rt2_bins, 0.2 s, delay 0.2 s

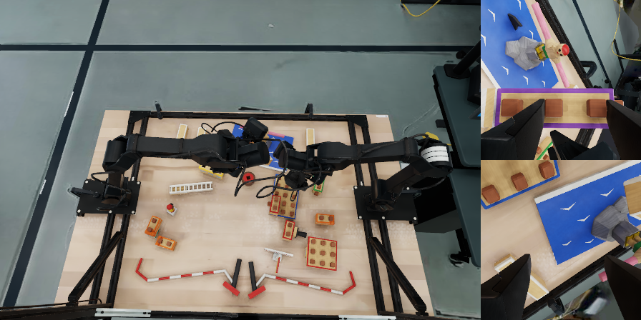R 113 -156 130, 47 20 -86, 38 83 41, 54. L 123 -11 243, 68 -35 -64, 48 -45 75, 45. Camera -307 13 1034, 42 1 -91, 2 -100 0

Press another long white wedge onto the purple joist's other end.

0 134 115 126 110 143 142 84 128 128 128 128 128 128 255
